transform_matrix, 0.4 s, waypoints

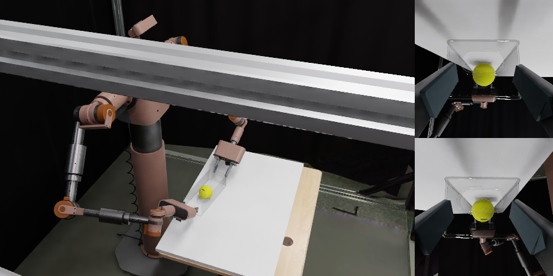R 348 -279 57, 14 80 -58, -98 17 0, 63. L 401 5 55, -15 -80 -58, 98 -18 -1, 61. Camera 865 -1476 1328, -28 78 -56, 94 34 0
right matrix: -0.105 -0.985 0.138 0.348 -0.574 0.173 0.800 -0.279 -0.812 0.004 -0.584 0.057; gripper: 0.063
left matrix: 0.097 0.984 -0.147 0.401 0.575 -0.176 -0.799 0.005 -0.812 -0.007 -0.583 0.055; gripper: 0.061

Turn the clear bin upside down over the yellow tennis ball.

right matrix: -0.102 -0.985 0.139 0.347 -0.570 0.173 0.803 -0.283 -0.815 0.002 -0.579 0.055; gripper: 0.062
left matrix: 0.104 0.983 -0.150 0.400 0.569 -0.183 -0.802 0.010 -0.816 -0.002 -0.578 0.053
